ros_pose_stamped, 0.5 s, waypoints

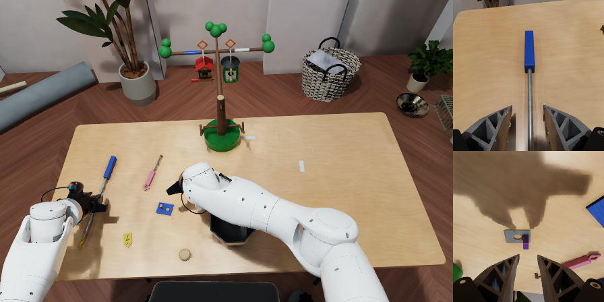R 528 129 51, 50 28 -82, -50 87 0, 19. L 492 410 22, 71 -9 -70, -13 -99 0, 31. Camera 5 -15 974, 57 1 -82, 1 -100 -1
right_pose: {position: {x: 0.5284, y: 0.1285, z: 0.0509}, orientation: {x: -0.245, y: 0.922, z: 0.076, w: 0.291}}
right_gripper: {position: 0.0189}
left_pose: {position: {x: 0.4917, y: 0.4100, z: 0.0220}, orientation: {x: 0.921, y: -0.061, z: 0.385, w: 0.023}}
left_gripper: {position: 0.0313}

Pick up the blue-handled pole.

right_pose: {position: {x: 0.5287, y: 0.1276, z: 0.0597}, orientation: {x: -0.245, y: 0.922, z: 0.077, w: 0.288}}
right_gripper: {position: 0.0202}
left_pose: {position: {x: 0.4959, y: 0.4078, z: 0.0132}, orientation: {x: 0.920, y: -0.057, z: 0.388, w: 0.021}}
left_gripper: {position: 0.0000}
